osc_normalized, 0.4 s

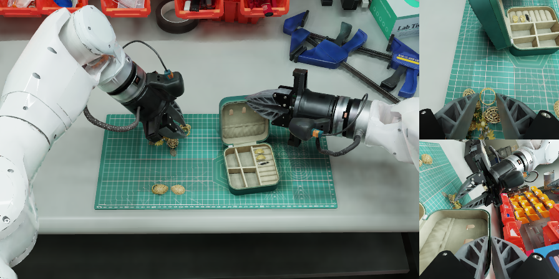R 604 -107 115, 40 90 -19, 41 1 91, 4. L 594 30 41, 0 -52 -85, -100 0 0, 21. Camera 2 0 850, 57 -3 -82, -4 -100 0

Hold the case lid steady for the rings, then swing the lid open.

[0.080, 0.013, -0.047, -0.038, 0.224, 0.009, 1.00, -0.005, -0.004, 0.006, -0.002, 0.001, 0.003, 0.59]
